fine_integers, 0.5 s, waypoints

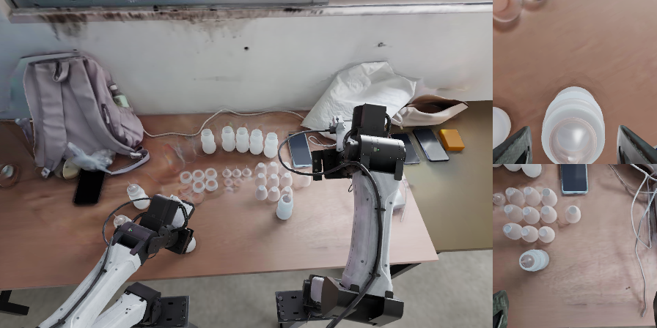R 267 -276 325, 48 -2 -88, 0 -100 2, 98. L 190 143 113, 37 -17 -91, -42 -91 0, 57. Camera -116 -43 933, 55 -2 -83, -5 -100 -1
26719,-27597,32509,30239,66,7725,9820,19045,14275,11347,29192,-6486,6223,5743

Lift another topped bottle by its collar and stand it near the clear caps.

26731,-27593,32529,30237,62,7739,9820,19399,14182,11281,29159,-6481,6341,4013
